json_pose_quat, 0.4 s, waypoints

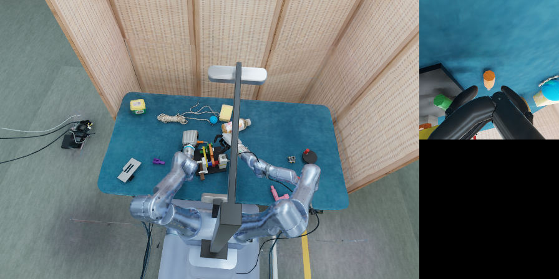R 422 20 140, -26 88 -40, 96 28 -1, 56, tips -36 93 121, -52 135 137, -52 87 95, -55 85 65, -70 83 53. L 503 136 34, 25 -57 -78, 97 11 22, 32, tips 22 99 117, 44 120 138, 38 76 82, 48 74 63, 62 70 51. Camera -155 32 1297, 47 2 -88, 8 -100 2
{"right": {"position": [0.422, 0.020, 0.140], "rotation": [0.440, -0.503, -0.668, -0.327], "gripper": 0.056, "thumb": [-0.036, 0.093, 0.121], "index": [-0.052, 0.135, 0.137], "middle": [-0.052, 0.087, 0.095], "ring": [-0.055, 0.085, 0.065], "little": [-0.070, 0.083, 0.053]}, "left": {"position": [0.503, 0.136, 0.034], "rotation": [0.304, 0.654, 0.681, -0.129], "gripper": 0.032, "thumb": [0.022, 0.099, 0.117], "index": [0.044, 0.120, 0.138], "middle": [0.038, 0.076, 0.082], "ring": [0.048, 0.074, 0.063], "little": [0.062, 0.070, 0.051]}}

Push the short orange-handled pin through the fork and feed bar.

{"right": {"rotation": [0.439, -0.503, -0.669, -0.327], "gripper": 0.061, "thumb": [-0.036, 0.093, 0.120]}, "left": {"position": [0.510, 0.123, 0.011], "rotation": [0.304, 0.651, 0.684, -0.128], "gripper": 0.031}}
